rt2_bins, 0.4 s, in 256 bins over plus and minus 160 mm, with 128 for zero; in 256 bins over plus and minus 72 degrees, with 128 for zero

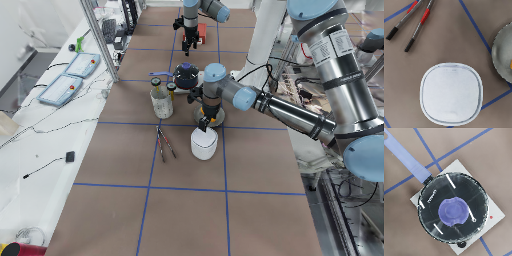R 420 35 283, 0 0 -100, -51 -86 0, 86. L 313 570 261, 0 0 -100, -52 -85 0, 86. Camera 369 1119 1017, 3 -57 -82, -100 -4 0

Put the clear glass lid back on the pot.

0 128 128 127 128 128 128 3 128 128 128 128 128 128 3
